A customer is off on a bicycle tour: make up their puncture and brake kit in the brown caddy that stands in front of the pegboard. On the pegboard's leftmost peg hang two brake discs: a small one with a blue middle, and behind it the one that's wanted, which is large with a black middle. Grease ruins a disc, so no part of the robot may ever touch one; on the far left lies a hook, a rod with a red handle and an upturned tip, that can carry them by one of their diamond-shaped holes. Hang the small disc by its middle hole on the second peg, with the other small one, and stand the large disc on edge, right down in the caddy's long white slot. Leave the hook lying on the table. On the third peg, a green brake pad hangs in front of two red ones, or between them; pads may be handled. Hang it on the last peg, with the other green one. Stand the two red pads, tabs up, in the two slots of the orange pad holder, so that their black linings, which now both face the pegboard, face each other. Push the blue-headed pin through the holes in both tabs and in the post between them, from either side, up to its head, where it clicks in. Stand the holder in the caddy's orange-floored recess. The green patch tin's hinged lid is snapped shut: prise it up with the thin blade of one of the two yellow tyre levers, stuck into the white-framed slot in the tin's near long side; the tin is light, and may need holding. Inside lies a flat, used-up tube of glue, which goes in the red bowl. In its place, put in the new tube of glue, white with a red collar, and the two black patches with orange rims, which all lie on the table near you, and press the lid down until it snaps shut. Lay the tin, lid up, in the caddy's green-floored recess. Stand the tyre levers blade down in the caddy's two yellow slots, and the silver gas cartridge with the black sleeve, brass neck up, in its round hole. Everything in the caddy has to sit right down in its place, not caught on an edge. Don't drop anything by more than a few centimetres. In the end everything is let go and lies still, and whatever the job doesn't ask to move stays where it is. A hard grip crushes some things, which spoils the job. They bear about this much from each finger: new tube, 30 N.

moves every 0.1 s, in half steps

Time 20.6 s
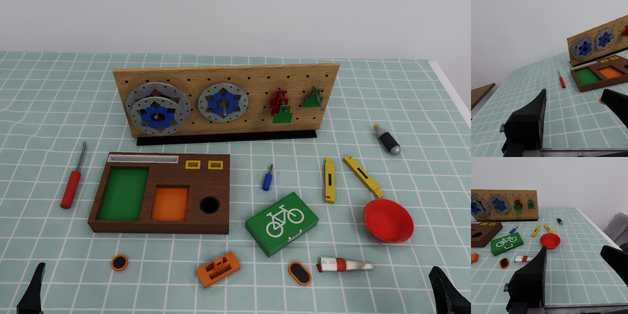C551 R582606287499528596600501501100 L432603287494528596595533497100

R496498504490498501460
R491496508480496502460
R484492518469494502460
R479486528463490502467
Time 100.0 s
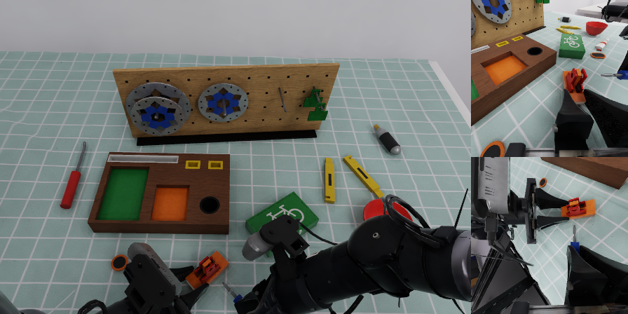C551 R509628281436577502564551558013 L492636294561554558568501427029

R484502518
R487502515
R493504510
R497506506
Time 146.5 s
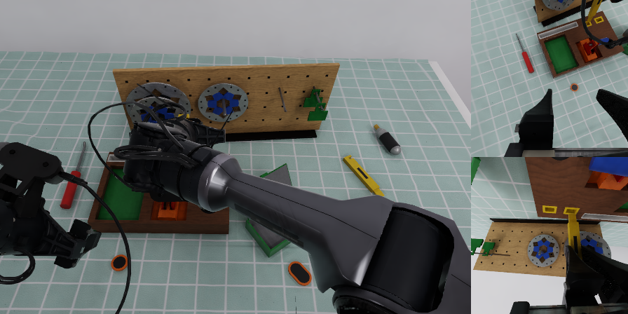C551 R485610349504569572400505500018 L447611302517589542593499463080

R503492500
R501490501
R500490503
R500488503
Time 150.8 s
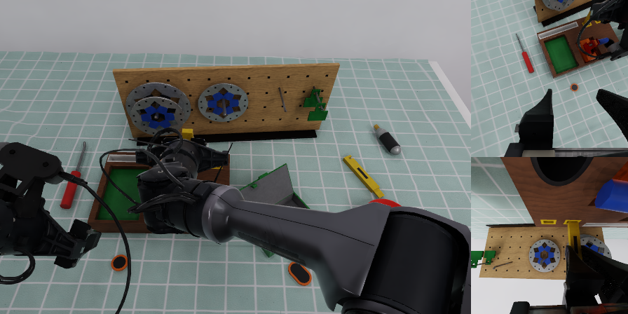C551 R486616347500560580400499501018 L447611302517589542593499463080

R500532497494498497490
R500530497494498497490
R500530497494498497490
R500532497494498497490
R500530497494498497490
R500528497
R500526497
R504512499496500498490
R507500499496502498490
R508492500
R511486500
R511478500
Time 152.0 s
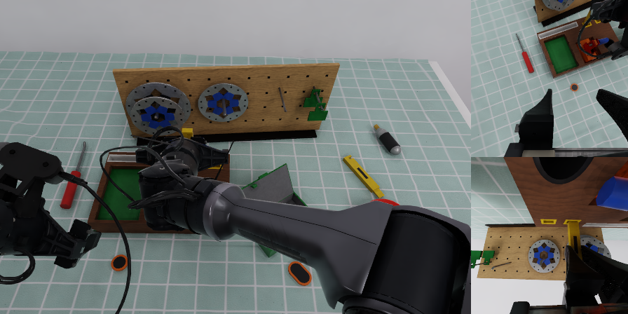C551 R486616348500561579400500500018 L447611302517589542593499463080

R511470500497504500490
R508472503493504496490
R508474506490504493490
R508464509489504491490
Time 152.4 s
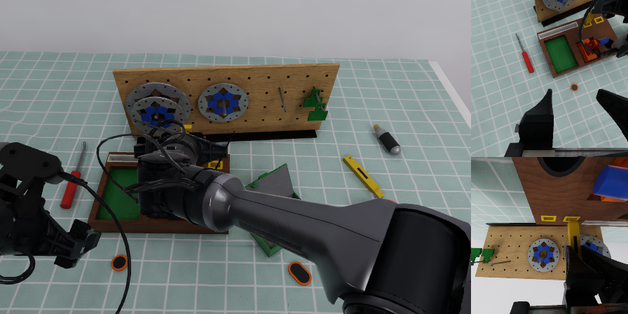C551 R485614348501564576400501500018 L447611302517589542593499463080

R507460507488504492490
R501448504492502494490
R499440501494500497490
R501454499
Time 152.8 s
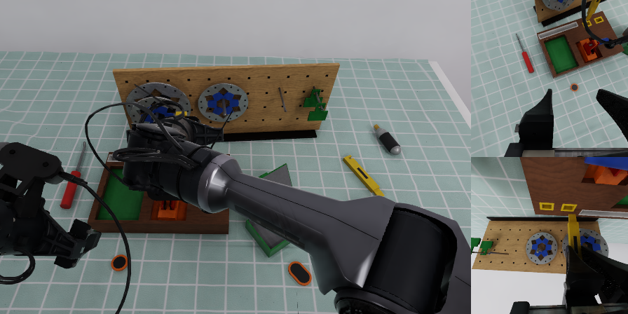C551 R483607349501568574400503499018 L447611302517589542593499463080

R506472497
R510492499
R510500499
R511506500
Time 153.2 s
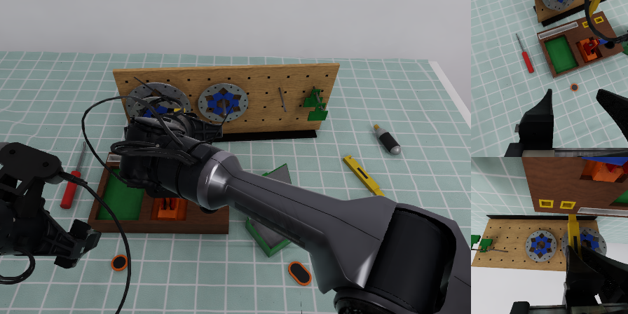C551 R483606349501568573400504498018 L447611302517589542593499463080

R511510500
R513512499
R510504502
R508504503
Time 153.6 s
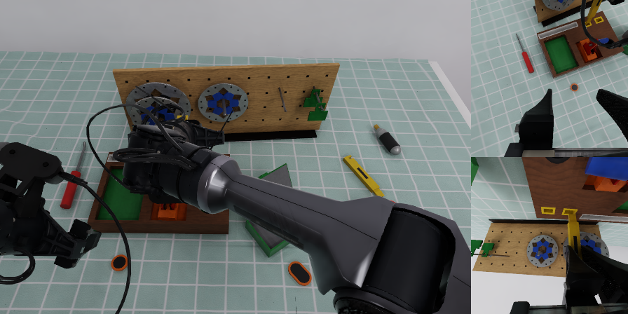C551 R484610348502569572400504499018 L447611302517589542593499463080

R508502503
R508500503
R507496504
R507490504
